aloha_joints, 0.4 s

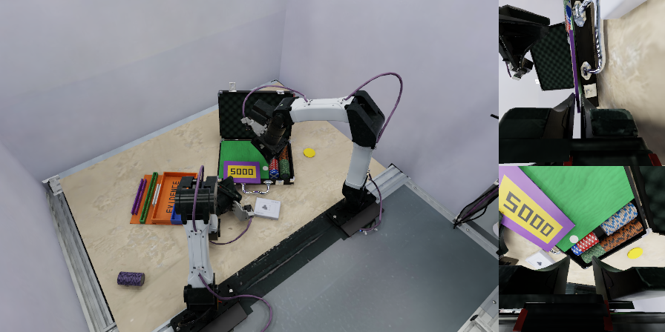R joints 25 97 72 -50 3 10, 300 -167 99, 25 6 -97, 25 -97 0, 47. L joints -34 123 30 80 35 100, 325 4 51, 35 -92 -20, -4 20 -98, 9. Camera -248 336 980, 50 -36 -78, -58 -82 1
[-0.599, 2.151, 0.518, 1.391, 0.603, 1.749, 0.11, 0.445, 1.693, 1.257, -0.871, 0.045, 0.176, 0.55]

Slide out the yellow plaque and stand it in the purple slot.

[-0.597, 2.155, 0.508, 1.366, 0.607, 1.744, 0.00, 0.445, 1.693, 1.257, -0.871, 0.045, 0.176, 0.00]
